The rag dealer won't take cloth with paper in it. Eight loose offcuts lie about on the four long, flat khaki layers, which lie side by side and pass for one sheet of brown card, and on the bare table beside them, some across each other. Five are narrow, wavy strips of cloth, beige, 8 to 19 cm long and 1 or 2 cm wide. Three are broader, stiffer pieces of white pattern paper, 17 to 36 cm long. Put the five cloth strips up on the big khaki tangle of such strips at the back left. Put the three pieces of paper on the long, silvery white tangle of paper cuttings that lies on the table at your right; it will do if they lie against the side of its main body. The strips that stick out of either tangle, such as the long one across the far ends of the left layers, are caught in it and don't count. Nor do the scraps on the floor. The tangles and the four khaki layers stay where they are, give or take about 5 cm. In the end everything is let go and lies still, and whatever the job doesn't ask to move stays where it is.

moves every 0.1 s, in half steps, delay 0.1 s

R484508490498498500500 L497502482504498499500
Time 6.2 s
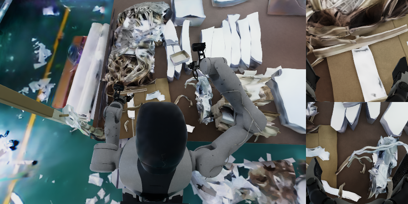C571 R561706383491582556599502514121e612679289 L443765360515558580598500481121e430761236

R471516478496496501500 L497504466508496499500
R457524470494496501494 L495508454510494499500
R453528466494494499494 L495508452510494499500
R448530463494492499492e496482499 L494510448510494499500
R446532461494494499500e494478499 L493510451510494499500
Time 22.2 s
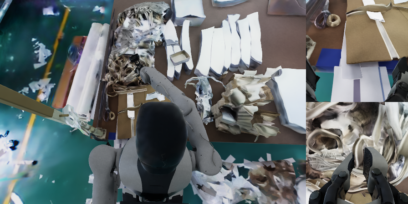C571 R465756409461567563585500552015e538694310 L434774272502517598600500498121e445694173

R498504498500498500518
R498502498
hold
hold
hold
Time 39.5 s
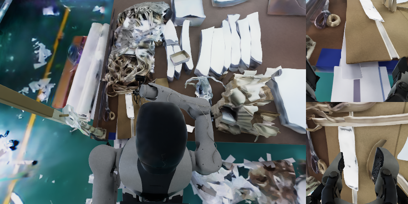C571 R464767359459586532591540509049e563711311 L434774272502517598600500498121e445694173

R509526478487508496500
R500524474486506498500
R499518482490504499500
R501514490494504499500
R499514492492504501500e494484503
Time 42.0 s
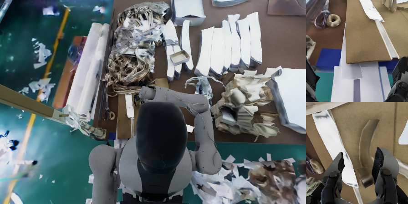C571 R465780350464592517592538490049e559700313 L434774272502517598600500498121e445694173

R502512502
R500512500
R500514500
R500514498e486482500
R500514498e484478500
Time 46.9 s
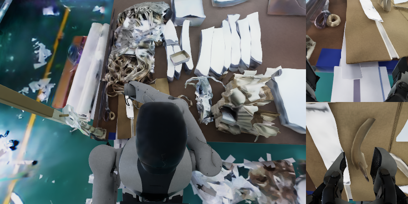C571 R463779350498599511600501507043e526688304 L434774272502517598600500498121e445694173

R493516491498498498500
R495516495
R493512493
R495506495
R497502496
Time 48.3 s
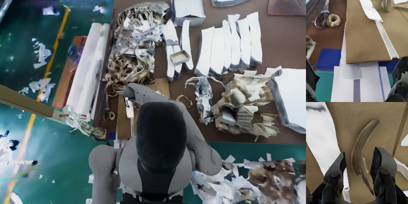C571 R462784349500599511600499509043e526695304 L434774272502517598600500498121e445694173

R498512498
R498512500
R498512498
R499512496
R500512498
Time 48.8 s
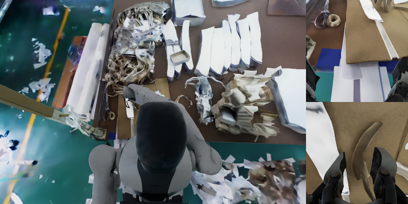C571 R462787349500599511600499509043e525698304 L434774272502517598600500498121e445694173

R500514500
R500510500
R500500500
R500500500
hold
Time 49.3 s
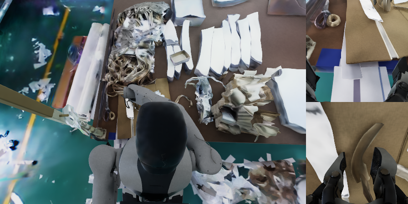C571 R462788349500599511600499508043e525700304 L434774272502517598600500498121e445694173

hold
R500500500500500500460
R500500500500500500460
R502500500500500500470
R502502500500500500477
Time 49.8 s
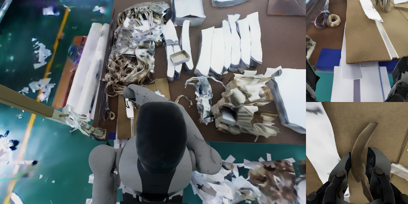C571 R461788349500599511600499509024e525700304 L434774272502517598600500498121e445694173

R502500500500500500477
R500500500500500500478
R502486500
R504470499
R507434503
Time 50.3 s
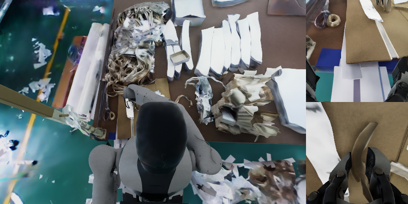C571 R462788349500599510600499509023e526699304 L434774272502517598600500498121e445694173

R509408505
R509388509
R509384507
R505426507
R501472508
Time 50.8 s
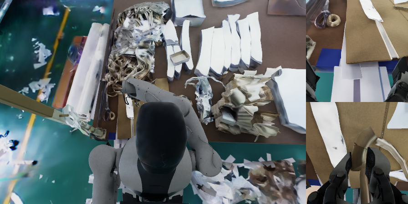C571 R464765349500600510600499509023e531684306 L434774272502517598600500498121e445694173

hold
hold
hold
hold
hold
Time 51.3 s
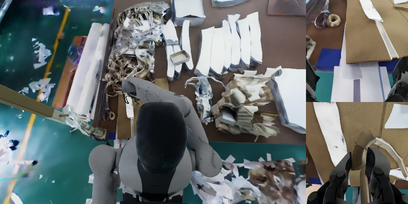C571 R464763349500599511600499509023e532681306 L434774272502517598600500498121e445694173

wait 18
R503474510512498502490
R505446521525496504490
R513422532535494505490
R515414536537494507490
R515412536537494507490
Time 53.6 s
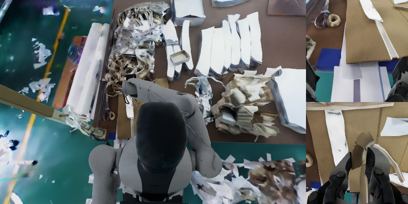C571 R464753353495596529599501512023e536671304 L434774272502517598600500498121e445694173

R513412536537494507490e538436480
R514422540535494507490e532446481
R517430548535494505490
R521448558533496505490
R519460562531496506490
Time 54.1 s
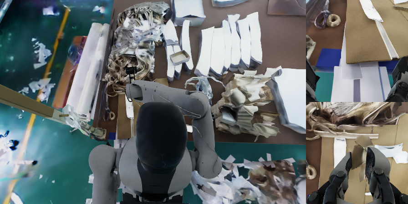C571 R467733364487581558598502518023e544658301 L434774272502517598600500498121e445694173

R522478566529496506490e513486494
R522490568529496506490e507490495
R527494571531496504490
R522500570529496504490
R526506569527498506481
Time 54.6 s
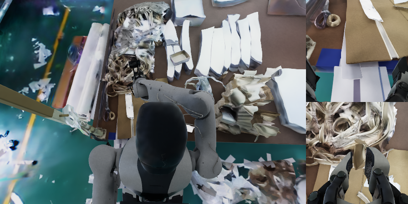C571 R470728380480562576597502524020e548657301 L434774272502517598600500498121e445694173

R524506569527496506500
R524508569527496506500e507530517
R500500500500500500500
R500500500500500500500
R489486510508496503500
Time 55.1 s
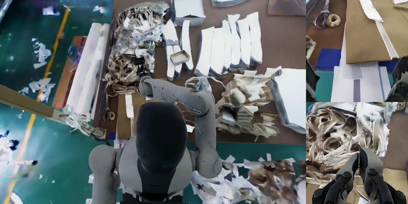C571 R473728392475546585596502527000e550662304 L434774272502517598600500498121e445694173

R512506512
R504504501
R504502501
R504502501
R504502501
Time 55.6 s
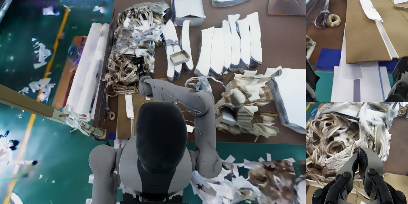C571 R473727394474544586596502528000e550662305 L434774272502517598600500498121e445694173

hold
hold
hold
hold
hold
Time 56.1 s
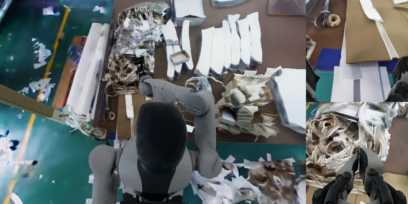C571 R473727394474544586596502528000e550662305 L434774272502517598600500498121e445694173

hold
hold
hold
hold
hold
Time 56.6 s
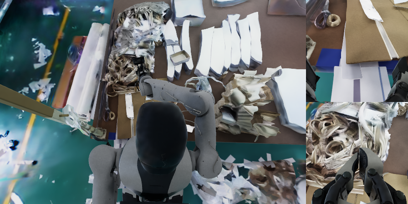C571 R473727394474544586596502528000e550662305 L434774272502517598600500498121e445694173

hold
hold
hold
hold
R492516485494498499540
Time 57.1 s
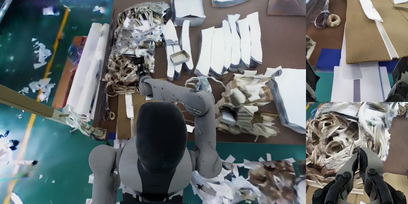C571 R473727394474544586596502528000e550662305 L434774272502517598600500498121e445694173

R485532470487498496540
R478542457481498493540
R473544451479496493522
R473542453481496493514
R475540455483498492507
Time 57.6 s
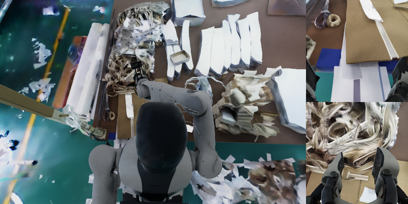C571 R470736385476557578596501529051e547662304 L434774272502517598600500498121e445694173

R473542453481498493508
R473544451479496493505
R473544453481496493508
R473544453481498493506
R473546451481498493508
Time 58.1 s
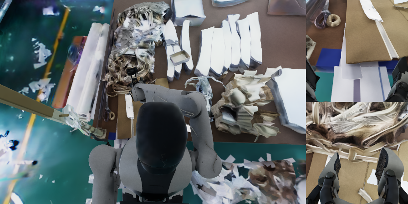C571 R465748374479572566595500531063e541664303 L434774272502517598600500498121e445694173

R473544453481496493505
R475546453481496493508
R475546453481498493506
R475546451481498493508
R473546453481498493505e474534502
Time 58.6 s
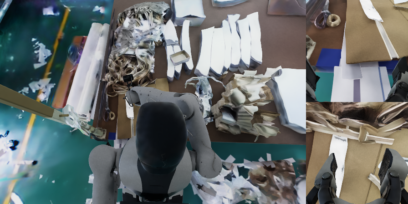C571 R459759362483584552595499533075e534668303 L434774272502517598600500498121e445694173

R475546453479498493507e476538503
R473548451479496495505
R473548453481496493508
R475548455481496493506
R484530472489498496500
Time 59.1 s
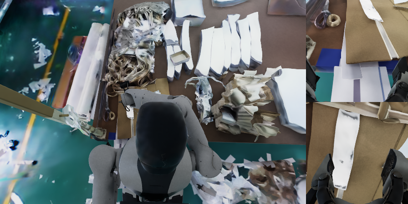C571 R454771351489593536594498535085e527676302 L434774272502517598600500498121e445694173

R484528476490500497500
R484530476488500498500
R483534470486500500500
R489524479490500499500
R490518485492498499500
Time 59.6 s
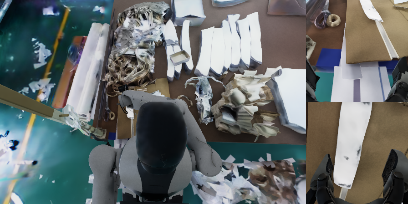C571 R452778345492596527593498536087e526687304 L434774272502517598600500498121e445694173

R490518489494498499500
R492516489494500499500
R492514489494500499500
R493512491
R492514489494500501500
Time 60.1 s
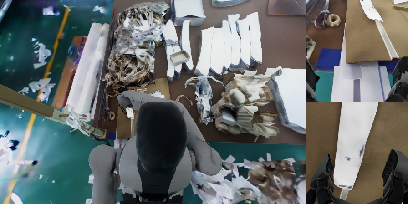C571 R451782343493597522593498537087e525695304 L434774272502517598600500498121e445694173

R493512491
R493510491496500501500
R495506493
R495502497
hold
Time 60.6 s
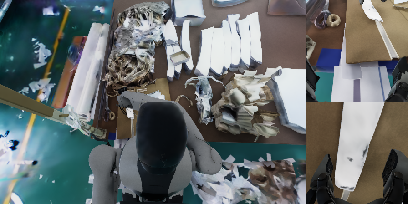C571 R450784342494598520593498537087e525700304 L434774272502517598600500498121e445694173

hold
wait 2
R498504498
R497508496
R497510496
R497512496
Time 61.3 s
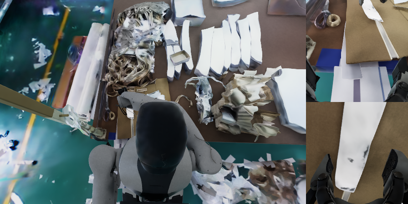C571 R450785342494598520593498537087e525701304 L434774272502517598600500498121e445694173

R497514496
R497514496
R497514494
R499514496
R500510498
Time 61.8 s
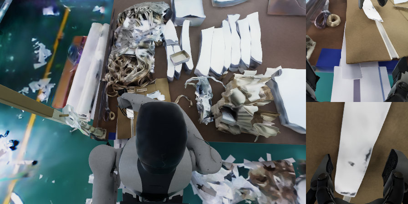C571 R450788341494598520593499537087e525704303 L434774272502517598600500498121e445694173

R498510500
R500500500
R500500500
hold
hold
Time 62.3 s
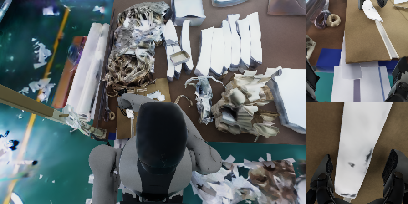C571 R449789341493598520593499537087e525706303 L434774272502517598600500498121e445694173

R500498502502500500460
R500494502502500500460
R504496501500500498460
R507498503500500498460
R505500503500500500460
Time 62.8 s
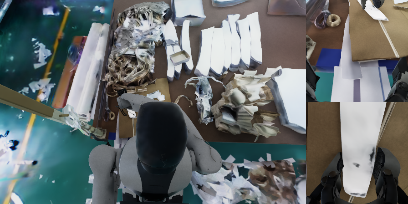C571 R449788341493598520593499538052e525705303 L434774272502517598600500498121e445694173

R503500504500500500460
R506490501500502500460
R508478499
R512454496
R517436493
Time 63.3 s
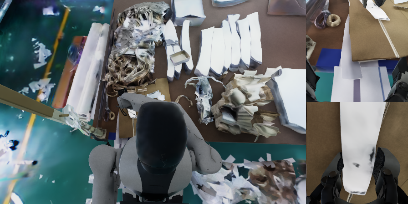C571 R450785340494598520593498537052e527703304 L434774272502517598600500498121e445694173

R521424495
R523420495
R514448500
R505480505
hold
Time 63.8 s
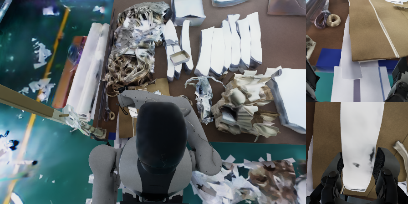C571 R454771339494598520593499537052e533693308 L434774272502517598600500498121e445694173

hold
hold
hold
hold
hold
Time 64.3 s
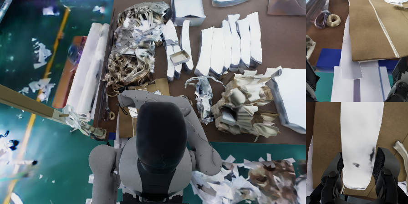C571 R454771338494598520593499537052e533693308 L434774272502517598600500498121e445694173

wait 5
R522480501500502500490
R543460504500504498490
R561446517505506495490
R563444515504508497490
R567450513504506497490
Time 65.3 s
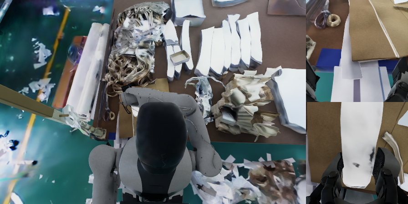C571 R462764338495598519594498534052e539681308 L434774272502517598600500498121e445694173

R565456513502506498490
R566466511502506498490
R568472508502506498490
R570480508502506498490
R570486508500508500490
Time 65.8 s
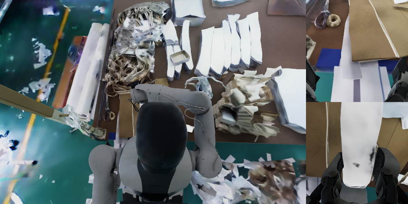C571 R478755340498598520596496529052e552668307 L434774272502517598600500498121e445694173

R572492508500508500490e548462485
R574496507500508498490e544460481
R574496509501506496490
R572498508500506498490
R572498506500506500490
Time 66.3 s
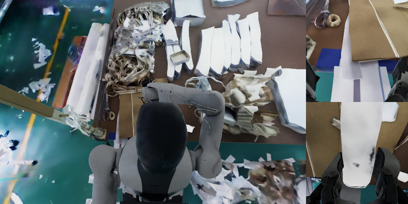C571 R496754341500598520597495523052e564660304 L434774272502517598600500498121e445694173

R572498508500506500490e539466474
R572498506500506500490e530458469
R574496509503508495490
R574498507502508498490
R572500506500506498490
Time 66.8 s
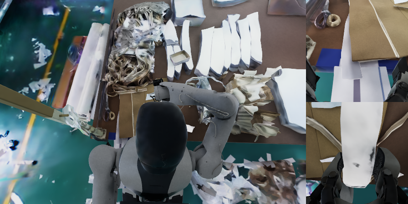C571 R514754342503598520598494517052e574654299 L434774272502517598600500498121e445694173

R572498506500506500490e526470468
R569498504500506500490e519466465
R576496509501508496490
R574498507500508498490
R572498506500506498490
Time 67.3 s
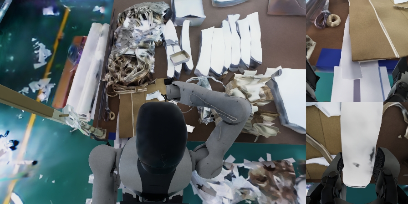C571 R532754344505598519599493511052e582649292 L434774272502517598600500498121e445694173

R571498504500506498490e527486474
R569500504500506500490e524486472
R572498506500508498490
R572498506500508498490
R569498504500506500490
